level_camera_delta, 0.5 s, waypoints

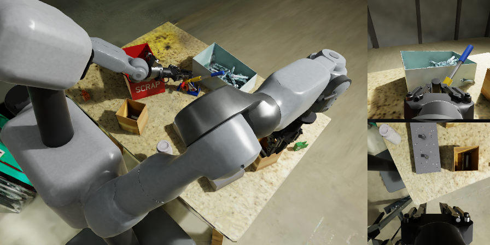R 276 706 430, -12 99 -8, 91 14 40, 35. L 35 917 1021, 85 38 38, 41 0 -91, 22. Camera 1045, 0 79 61, 100 0 0

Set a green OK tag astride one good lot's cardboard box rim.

R500500500500500500501 L500502500500500499522
